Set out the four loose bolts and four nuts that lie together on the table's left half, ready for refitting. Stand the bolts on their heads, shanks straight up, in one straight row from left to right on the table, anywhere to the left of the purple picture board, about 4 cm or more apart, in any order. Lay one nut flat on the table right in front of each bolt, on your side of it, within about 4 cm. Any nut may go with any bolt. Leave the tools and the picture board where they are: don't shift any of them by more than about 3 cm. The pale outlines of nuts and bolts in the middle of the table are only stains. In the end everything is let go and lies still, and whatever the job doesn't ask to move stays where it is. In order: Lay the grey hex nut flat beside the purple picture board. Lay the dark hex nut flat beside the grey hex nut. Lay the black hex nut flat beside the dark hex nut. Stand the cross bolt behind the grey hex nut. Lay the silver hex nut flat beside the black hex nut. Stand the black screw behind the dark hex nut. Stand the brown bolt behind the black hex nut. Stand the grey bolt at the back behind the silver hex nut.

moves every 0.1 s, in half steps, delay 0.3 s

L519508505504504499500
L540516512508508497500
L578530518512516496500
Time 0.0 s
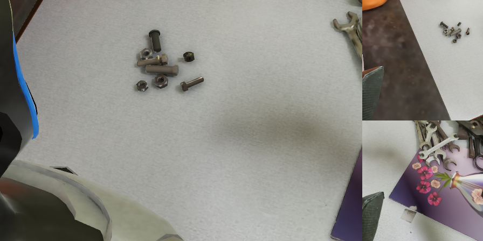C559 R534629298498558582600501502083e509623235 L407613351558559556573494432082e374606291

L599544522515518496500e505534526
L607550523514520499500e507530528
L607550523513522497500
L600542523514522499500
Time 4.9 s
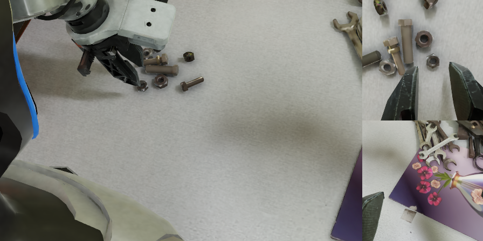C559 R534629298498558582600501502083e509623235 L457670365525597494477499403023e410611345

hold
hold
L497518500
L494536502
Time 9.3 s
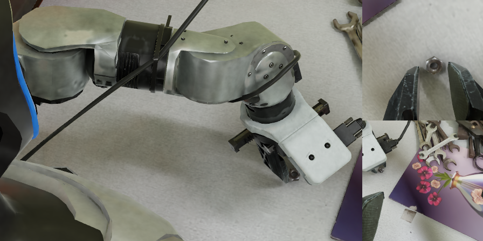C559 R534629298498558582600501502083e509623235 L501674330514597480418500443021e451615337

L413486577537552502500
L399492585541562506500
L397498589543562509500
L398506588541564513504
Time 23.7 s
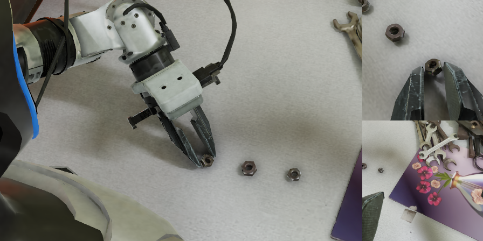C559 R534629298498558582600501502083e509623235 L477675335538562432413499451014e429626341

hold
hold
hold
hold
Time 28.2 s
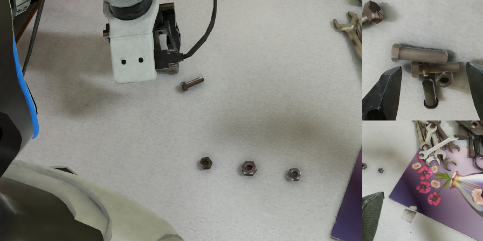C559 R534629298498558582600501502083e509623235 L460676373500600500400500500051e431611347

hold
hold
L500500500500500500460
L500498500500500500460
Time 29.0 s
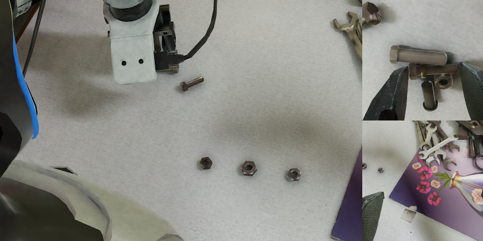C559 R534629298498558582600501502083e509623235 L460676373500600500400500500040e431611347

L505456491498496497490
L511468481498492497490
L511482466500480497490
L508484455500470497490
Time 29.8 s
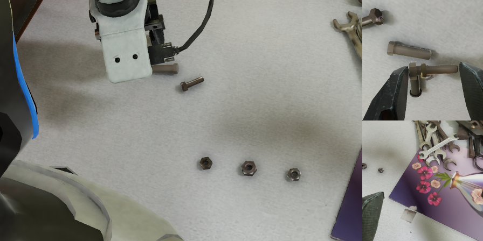C559 R534629298498558582600501502083e509623235 L458670369498600500401498486040e421607348

L509522470502480496490
L510522490502490496490
L507516499
L504512502
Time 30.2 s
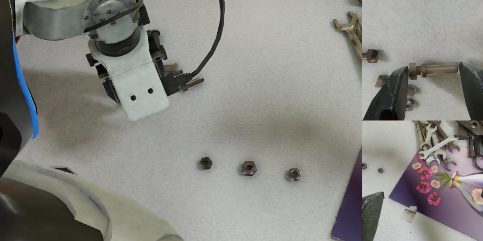C559 R534629298498558582600501502083e509623235 L457673358498600499407498464040e416609347

L502504503
L504500502
L504498502
L504498502
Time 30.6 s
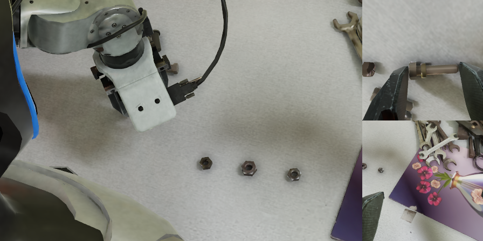C559 R534629298498558582600501502083e509623235 L458676357499600499408498461040e417611347

L506498501
L506498501
L504498502
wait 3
L502500499500500500514
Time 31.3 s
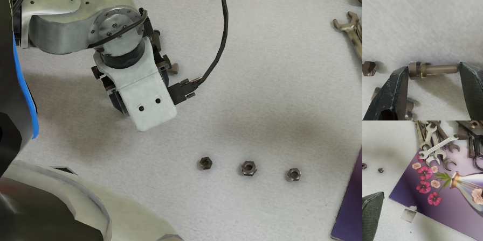C559 R534629298498558582600501502083e509623235 L458676358499600500408499461040e417611347

L500500500500500500513
L500500500500500500511
hold
L500478500
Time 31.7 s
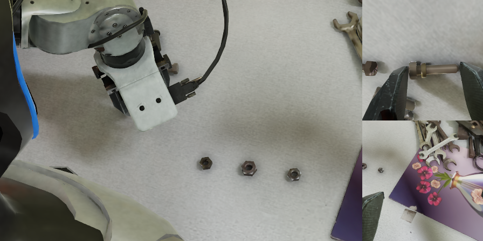C559 R534629298498558582600501502083e509623235 L458676358499600500408499461040e417611347

L500456500
L500462497502520493500
L501482494504540486500
L502496493513570477488
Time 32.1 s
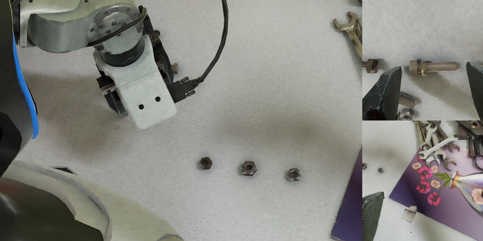C559 R534629298498558582600501502083e509623235 L458674358499600501408500461051e416610347

L502500493522590473488
L497504490529600475487
L497506487533604477492
L496506485538602480490e461502483
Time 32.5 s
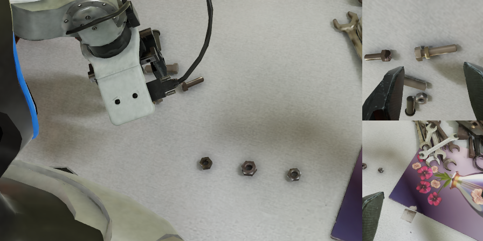C559 R534629298498558582600501502083e509623235 L459670359510599506402511485044e411606346

L494506487544600481493e458506479
L498500494552596482490
L502494499559594481493
L501498494553578486500
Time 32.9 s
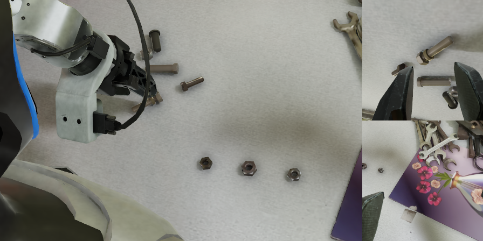C559 R534629298498558582600501502083e509623235 L458671358531594514414522546030e404605344

L501500494545562490500
L502502493525536496500
L501502494512516499500
L498504494
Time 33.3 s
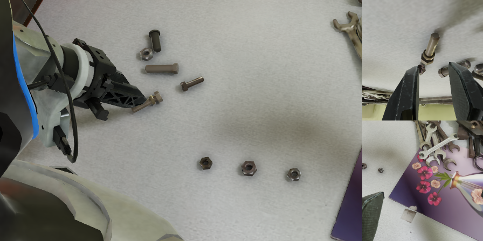C559 R534629298498558582600501502083e509623235 L457670358550584522450507587022e398605340

L498504494
L495506494
L495506494
L496504495
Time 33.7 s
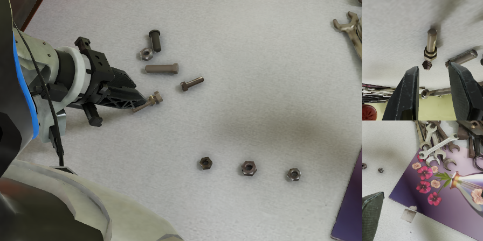C559 R534629298498558582600501502083e509623235 L458670358554581523460500592022e396605339

L498504497
L499502498
hold
hold
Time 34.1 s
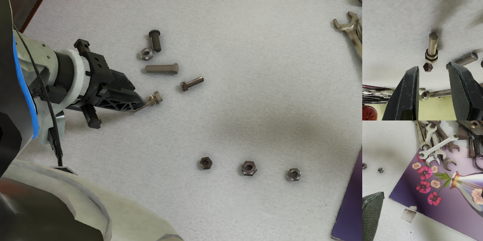C559 R534629298498558582600501502083e509623235 L458670357554581523461500592022e396605339

hold
L498516504
L498534507
L498536504
L501528502
L503514500
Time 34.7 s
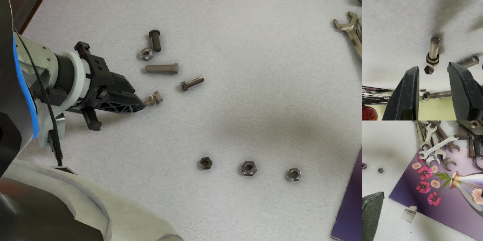C559 R534629298498558582600501502083e509623235 L458672357553582522461501592022e396606339

L503506500
hold
hold
L497500500500500500478
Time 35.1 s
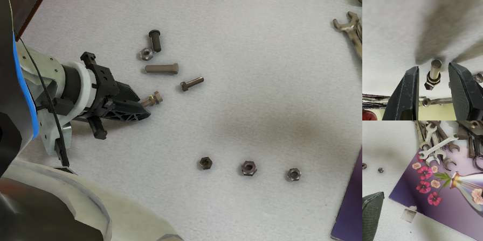C559 R534629298498558582600501502083e509623235 L458676357554581522461501592022e398609339

L497500500498500501478
L499500498498500501491
L499498498498500501493
L500476500500500500493e501474504
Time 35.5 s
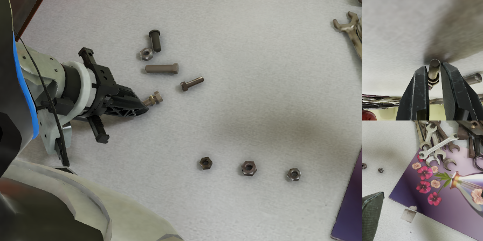C559 R534629298498558582600501502083e509623235 L458676357554581523460500592008e398609339

L500454500500502500493e496462501
L511460489483490495493
L525478477465478492493
L549482474443462486493
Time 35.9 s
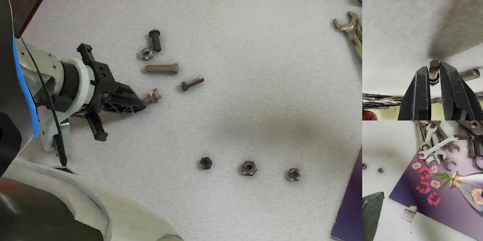C559 R534629298498558582600501502083e509623235 L458673358554581523461499592007e398607340

L560478476430450482493
L564480475419442485493
L565480476416440487494
L568480477417440492494
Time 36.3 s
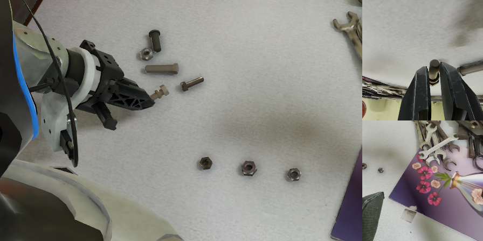C559 R534629298498558582600501502083e509623235 L461670355554583515452515586007e399604341

L567478478417440494493
L568478477415442498494
L568480477413444502494e544540504
L570482478412446508494e547546498
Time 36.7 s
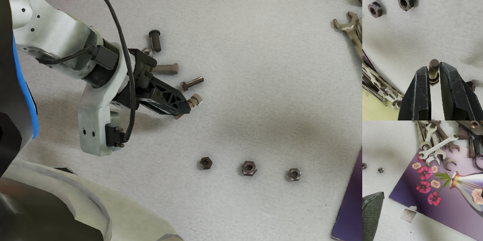C559 R534629298498558582600501502083e509623235 L474668348558581492429556543007e407609344

L571480480413446510494
L572478484414448514494
L569482484412448518494
L569486484412450521493
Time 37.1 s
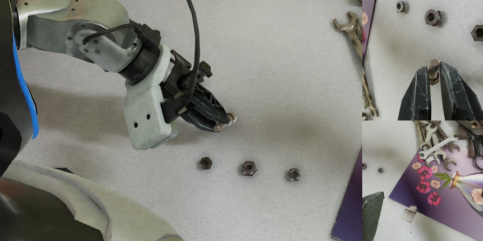C559 R534629298498558582600501502083e509623235 L485668342560574471420559487007e416616345

L567490485413452525493
L557494488425462524493
L545496495438470521493
L527506502465482510493
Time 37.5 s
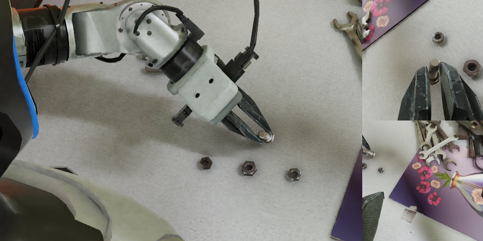C559 R534629298498558582600501502083e509623235 L496668337562562452425529441007e427622343

L513516507484488502493
L505510506496496498493
L505498503
L504494505
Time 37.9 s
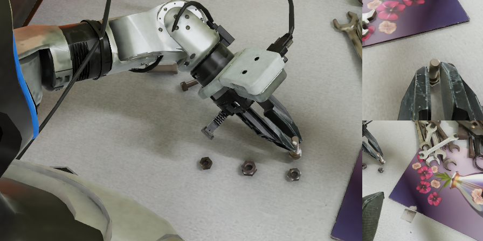C559 R534629298498558582600501502083e509623235 L503670334563553444434499425007e436626340

L504494502
L504494502
L504494502
L504494502
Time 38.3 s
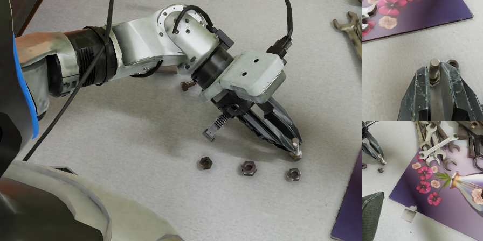C559 R534629298498558582600501502083e509623235 L503671335564552444435499424007e437627338

L503496500
hold
hold
hold
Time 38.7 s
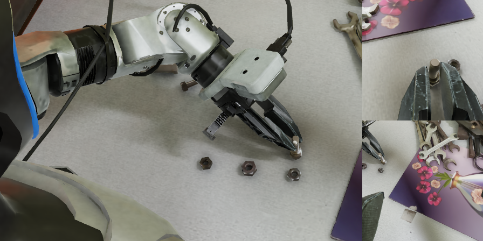C559 R534629298498558582600501502083e509623235 L503670335565552444435498424007e437627338

L502502499
L502506499
L500506503
L497504502
L496504501501500502518
L497502500500500500518
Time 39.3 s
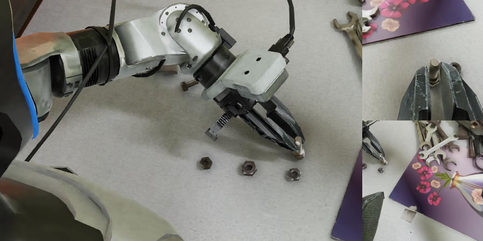C559 R534629298498558582600501502083e509623235 L504670335565551444435499424007e438627338

L497504500498500501514
L498504501
hold
hold
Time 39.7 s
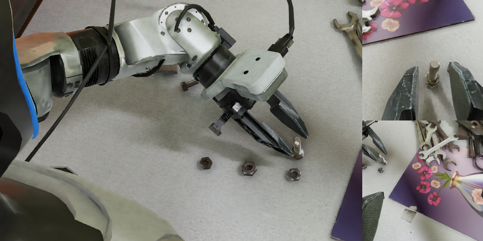C559 R534629298498558582600501502083e509623235 L504670335565551443434499424022e438627338

hold
L494490505
L489476509
L486460511
L486450514
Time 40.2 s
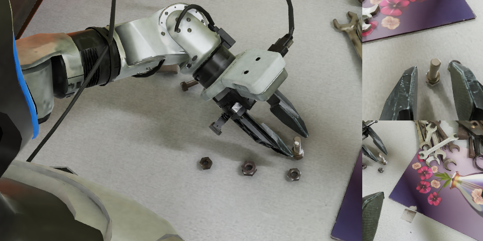C559 R534629298498558582600501502083e509623235 L504671335565551444435499424024e438627338

L471460525503496510500
L457474539507490522500
L427490565515482542500
L404502581519474554500
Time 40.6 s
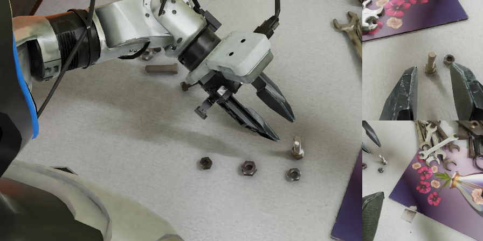C559 R534629298498558582600501502083e509623235 L500665339564553444435498424024e432623342

L387512596524468560500
L386520598526466559500
L385528603529462556500e471476502
L382532608532460554500e477488500
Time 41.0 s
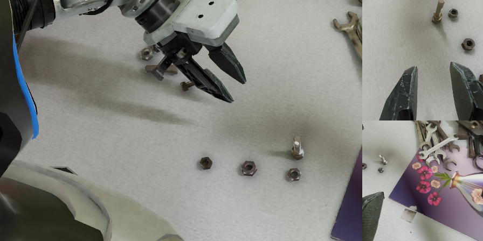C559 R534629298498558582600501502083e509623235 L486663352555572458447492416024e423614346

L400528596532464544500
L419524582529470533500
L450514552519482518500
L474504531510490510500
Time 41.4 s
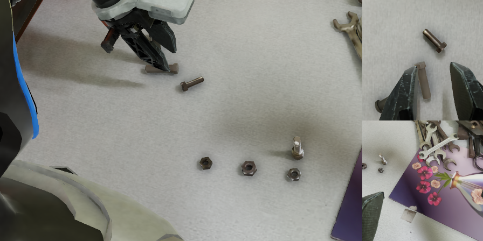C559 R534629298498558582600501502083e509623235 L466668368534592481468492406024e418609347

L487500516505496503500
L491500512
L495498509
L495498509
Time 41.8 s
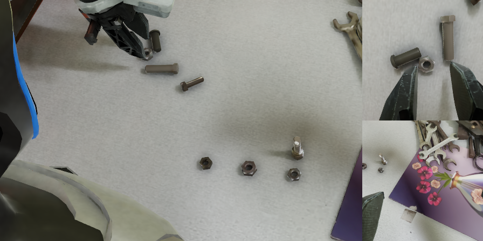C559 R534629298498558582600501502083e509623235 L459670375526596492477498403024e417609347

L495498507
L497498505
L498498504
hold
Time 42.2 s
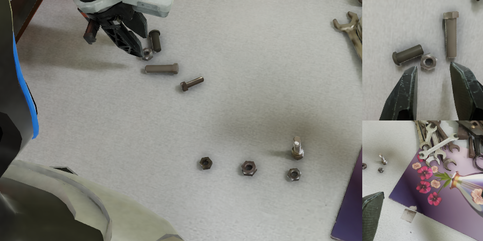C559 R534629298498558582600501502083e509623235 L458671376525597493478499403024e417609347

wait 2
L498516504
L496534508
L498536507
L501526502
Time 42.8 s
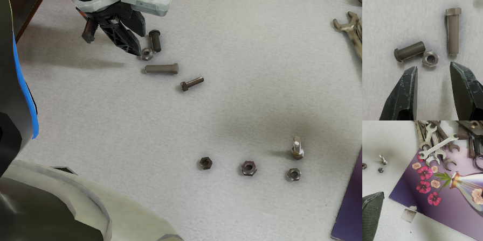C559 R534629298498558582600501502083e509623235 L458671376525597494478499402024e417609347

L500514497
L501508494
L500504497
L500504497
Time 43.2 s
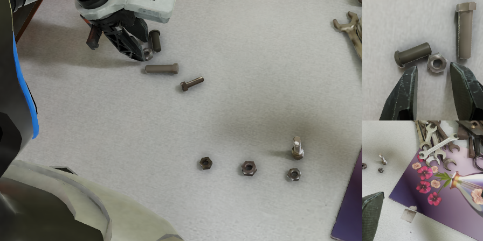C559 R534629298498558582600501502083e509623235 L458675377525597494479500402024e419612347

L499504496
L499504496
L499504496
hold
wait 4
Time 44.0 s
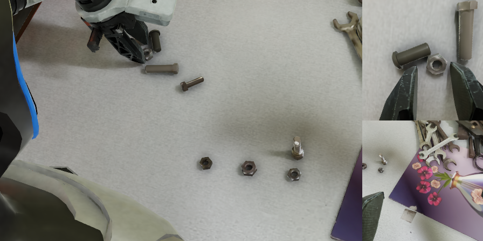C559 R534629298498558582600501502083e509623235 L457676377525597494479500402024e419612347

L500500500500500500475
L500500500500500500475
L500498500500500500486
L500498500500500500486
L500478500500500500486
L500456503
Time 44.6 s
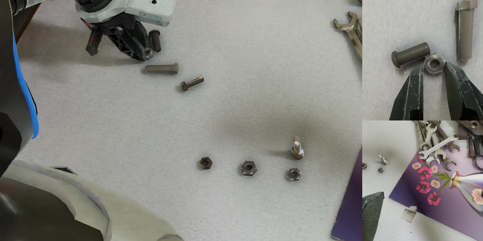C559 R534629298498558582600501502083e509623235 L457676377525597494479500402015e419612347

L505456481498510501490
L511470459498522501490
L521484410500548503490
L523488380501566502490
L527498354501582502490
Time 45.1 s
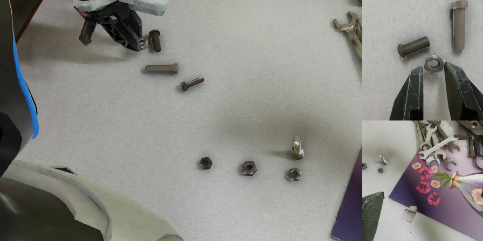C559 R534629298498558582600501502083e509623235 L457671376524597494476500403015e417609347

L530508344499588498490
L525516371500576497490e509524498
L520522396499560496490e513532497
L517522444499534496490
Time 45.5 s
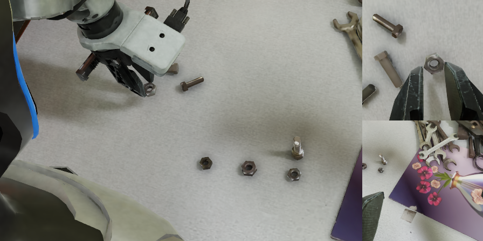C559 R534629298498558582600501502083e509623235 L461670355518597484441498419015e413607347

L512520480502516496490
L503520495
L502516499
L503508498
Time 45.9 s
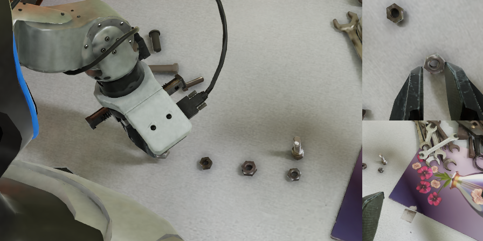C559 R534629298498558582600501502083e509623235 L464674339514597478419498442015e415611346

L503502498
L502500496
L502500496
L502500496
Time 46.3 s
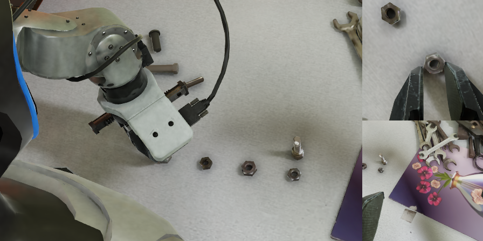C559 R534629298498558582600501502083e509623235 L464676339513597479418499443015e415612346

L502500496
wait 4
L503498500500500500514
L501498502500500500509
L501500502500498500506
hold
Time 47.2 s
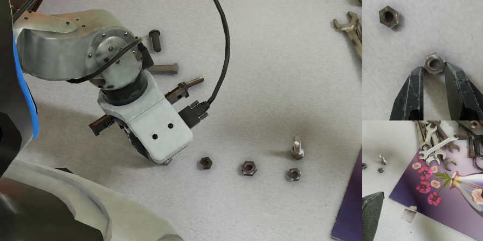C559 R534629298498558582600501502083e509623235 L464676339514597478417499444016e415612346

L498478501
L498456501
L497454528518510504500
L496466554535518506500
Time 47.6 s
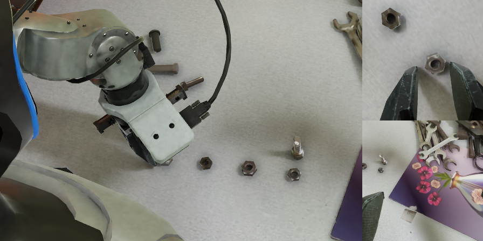C559 R534629298498558582600501502083e509623235 L464676339514597478417499444024e415612346

L491482601561532516500
L486492631580538524500
L486502654589544532500
L480510659589542539500
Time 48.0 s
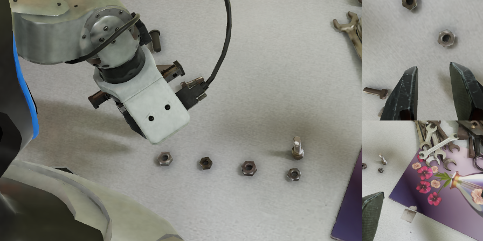C559 R534629298498558582600501502083e509623235 L464668346512599492414506449024e416606347

L482516636575536537500e541520501
L480518617564526533500e533530497
L487510571539514520500
L494500538519508511500
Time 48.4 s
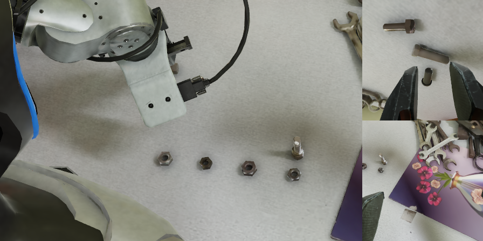C559 R534629298498558582600501502083e509623235 L463669369499593538403507478024e423603348

L492498516507502505500
L496498508
L496498508
L498498507
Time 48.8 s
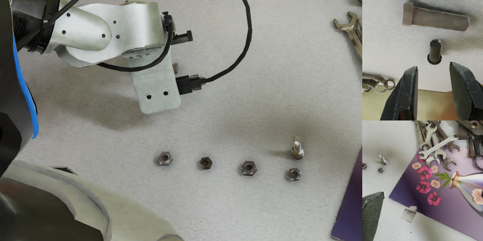C559 R534629298498558582600501502083e509623235 L462671380494582556401500488024e427606348

L499498506
L500498503
hold
hold
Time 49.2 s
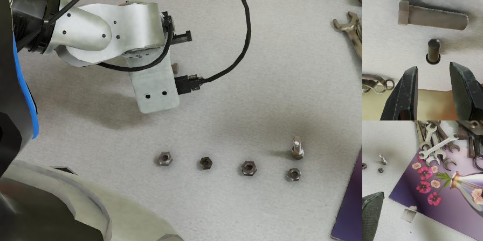C559 R534629298498558582600501502083e509623235 L462671380493582557401499489024e427607348

hold
L498516504500496500500
L496532508
L495536507
L496528501
L498516497
